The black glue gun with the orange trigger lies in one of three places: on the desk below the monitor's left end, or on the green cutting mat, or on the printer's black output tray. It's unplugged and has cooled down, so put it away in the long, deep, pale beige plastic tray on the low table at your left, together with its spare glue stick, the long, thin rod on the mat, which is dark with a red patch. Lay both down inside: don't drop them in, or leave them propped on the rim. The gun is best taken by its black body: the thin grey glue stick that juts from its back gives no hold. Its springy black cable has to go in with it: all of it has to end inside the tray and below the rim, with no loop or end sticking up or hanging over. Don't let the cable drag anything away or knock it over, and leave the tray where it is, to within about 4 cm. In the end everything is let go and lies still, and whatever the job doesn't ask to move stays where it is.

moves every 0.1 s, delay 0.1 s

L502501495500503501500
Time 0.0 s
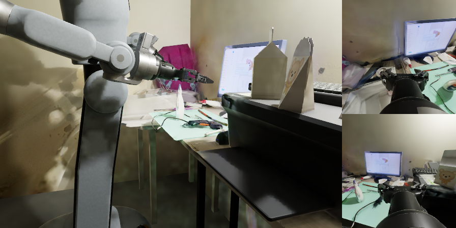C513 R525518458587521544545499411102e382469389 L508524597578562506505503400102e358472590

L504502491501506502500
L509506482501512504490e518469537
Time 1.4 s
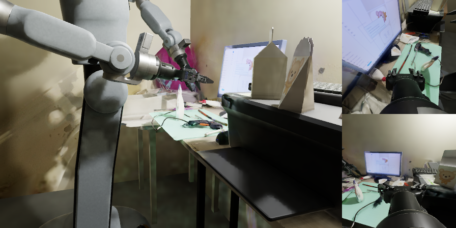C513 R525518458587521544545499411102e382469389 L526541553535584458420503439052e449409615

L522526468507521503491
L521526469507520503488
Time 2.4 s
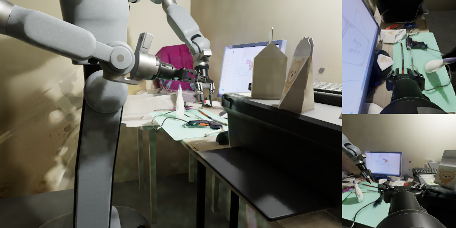C513 R525518458587521544545499411102e382469389 L536554537513590459404502474035e479416596

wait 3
L501502498
L501505496
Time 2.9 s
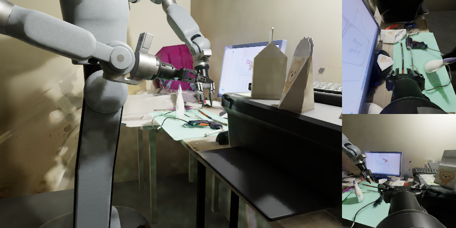C513 R525518458587521544545499411102e382469389 L536555537513590459404502474035e479416596

L501505496
L502504496
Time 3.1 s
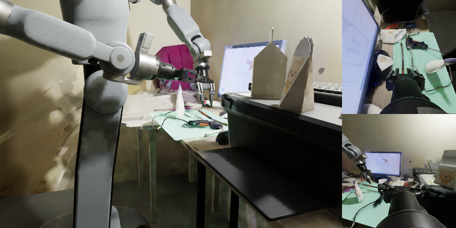C513 R525518458587521544545499411102e382469389 L536556536512590459404501474035e479417596

L503504496
L502505496
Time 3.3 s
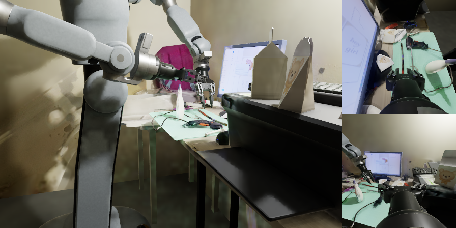C513 R525518458587521544545499411102e382469389 L536557535513590459404502474035e480418595

L502505496
L503505495
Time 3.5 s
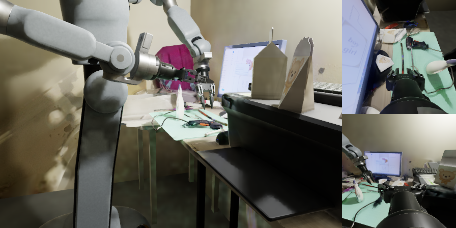C513 R525518458587521544545499411102e382469389 L536558535513590459404501474035e481419595

L503504495
L502505496
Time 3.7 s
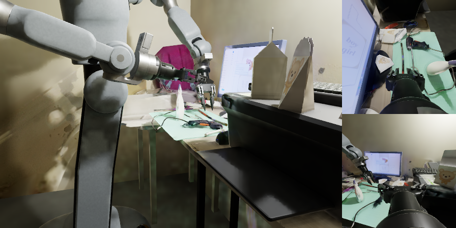C513 R525518458587521544545499411102e382469389 L537559534513590459404501474035e481419594

L502505496499501499500
L502505496
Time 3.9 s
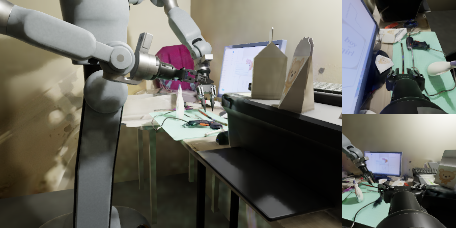C513 R525518458587521544545499411102e382469389 L537560533513590459403502474035e482421594

L502505496
L503505494
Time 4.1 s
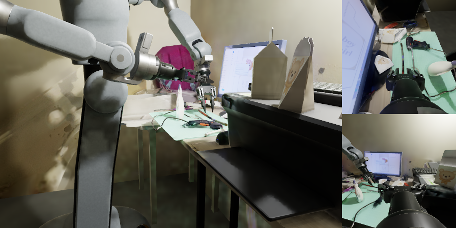C513 R525518458587521544545499411102e382469389 L537561533513590459403502474035e482422594

L502504495
L502504495
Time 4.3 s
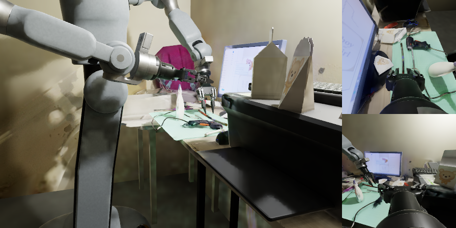C513 R525518458587521544545499411102e382469389 L537562532513590458403502474035e483422593

L503505495
L502504495
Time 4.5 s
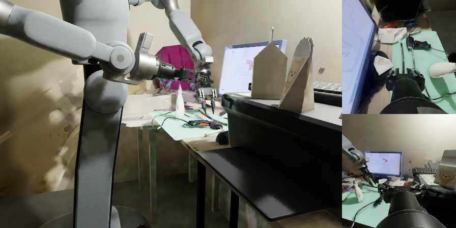C513 R525518458587521544545499411102e382469389 L538563531513590458403502474035e483423592

L503504496
L503505495
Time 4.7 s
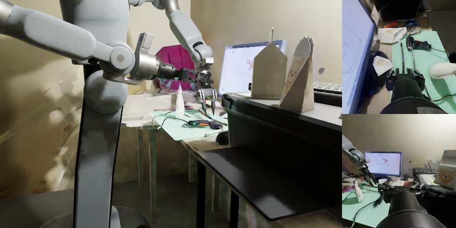C513 R525518458587521544545499411102e382469389 L538564530513590458403502474035e484424592

L502504495
L502503497
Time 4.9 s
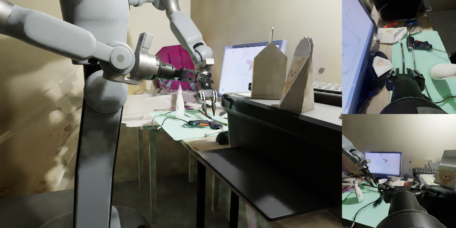C513 R525518458587521544545499411102e382469389 L538565529513590458403502474035e485425591

L502503497e505499493
L501504497e506499492
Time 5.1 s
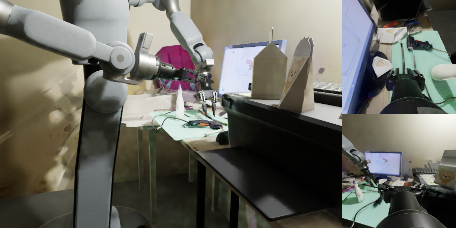C513 R525518458587521544545499411102e382469389 L538565529513590458403502474035e485425591

L501504499
L500500500
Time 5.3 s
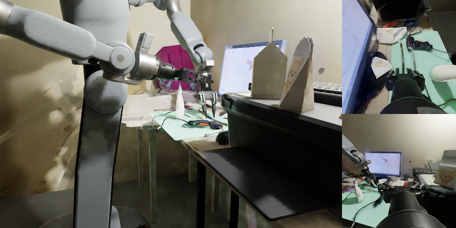C513 R525518458587521544545499411102e382469389 L538566528513590458403502474035e486425589

L500500500
hold
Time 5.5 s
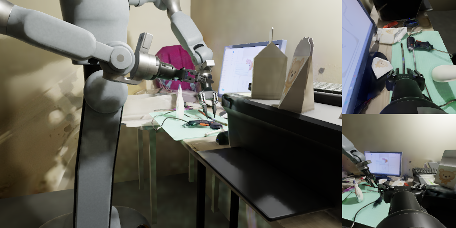C513 R525518458587521544545499411102e382469389 L538566528513590458403502474035e486425589

hold
hold
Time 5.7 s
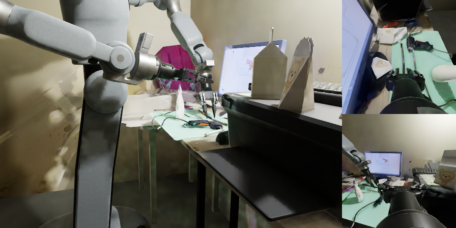C513 R525518458587521544545499411102e382469389 L538566528513590458403502474035e486425589

hold
L500500500500500500466
L500499500500500500466
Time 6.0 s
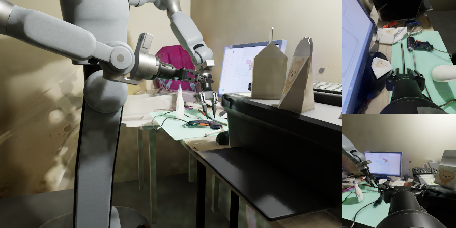C513 R525518458587521544545499411102e382469389 L538566528513590458403502474024e486425589

L500499501500500500477
L501499500500500500491
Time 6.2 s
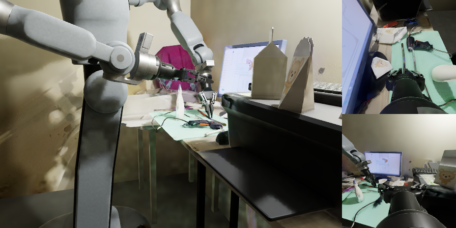C513 R525518458587521544545499411102e382469389 L538566528513590458403502474010e486425589

L500499500500500500491
L500499500500500500491
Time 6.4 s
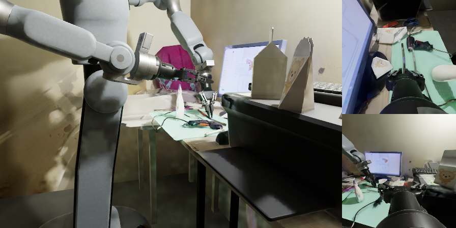C513 R525518458587521544545499411102e382469389 L538566528513590458403502474010e486424589

L500492501
L499486502
L498470505
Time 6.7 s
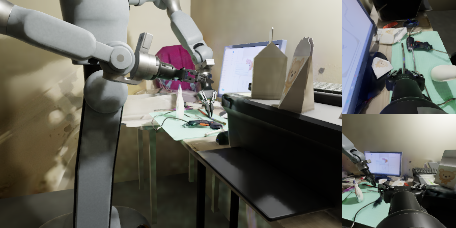C513 R525518458587521544545499411102e382469389 L539563529513590458403502474010e485422590

L495458507
L490457514499497500491
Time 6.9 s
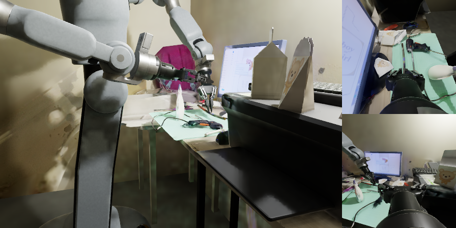C513 R525518458587521544545499411102e382469389 L538555530513590459403502474010e482416592

L482463520499494500491
L469476533500489501491
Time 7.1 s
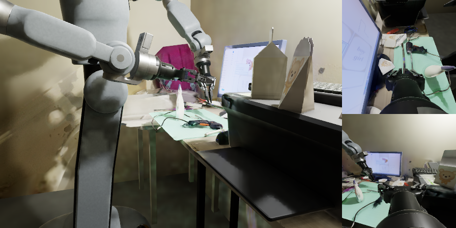C513 R525518458587521544545499411102e382469389 L536548534515590459404502471010e478411596

L463482538500486501491
L455490543500484501491
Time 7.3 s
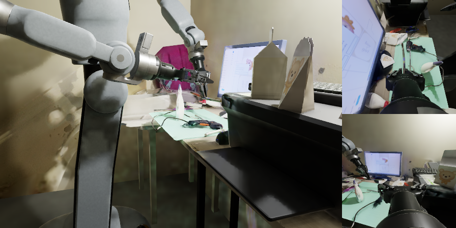C513 R525518458587521544545499411102e382469389 L531544541518590460407503463010e469406602

L455491543500484501491
L453492544499483501491
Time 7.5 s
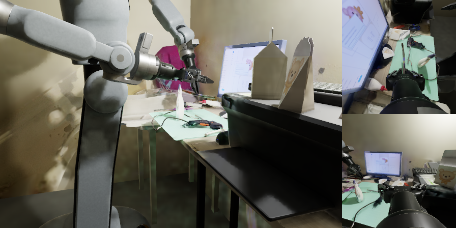C513 R525518458587521544545499411102e382469389 L520541554524590464414502449010e453403611

L456491544499483500491e420505530
L455493544500482500491e414513525
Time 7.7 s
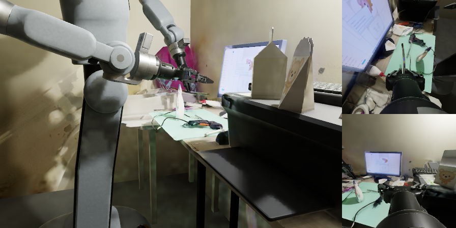C513 R525518458587521544545499411102e382469389 L511539564528590468421502438010e437404617

L457492543500482500491
L456494542500482500491
